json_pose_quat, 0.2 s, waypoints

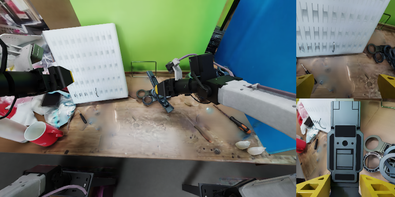R 360 -40 168, 26 82 -51, 61 -55 -57, 32. L 281 284 284, 68 -19 -71, 8 -94 32, 75. Camera 38 -25 587, 54 6 -84, 8 -100 -2
{"right": {"position": [0.360, -0.040, 0.168], "rotation": [0.415, -0.838, -0.232, -0.269], "gripper": 0.032}, "left": {"position": [0.281, 0.284, 0.284], "rotation": [0.138, 0.919, 0.097, 0.356], "gripper": 0.075}}

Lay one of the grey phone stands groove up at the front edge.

{"right": {"position": [0.329, -0.023, 0.183], "rotation": [0.511, -0.832, -0.027, -0.214], "gripper": 0.000}, "left": {"position": [0.272, 0.219, 0.266], "rotation": [0.356, 0.849, 0.203, 0.332], "gripper": 0.074}}
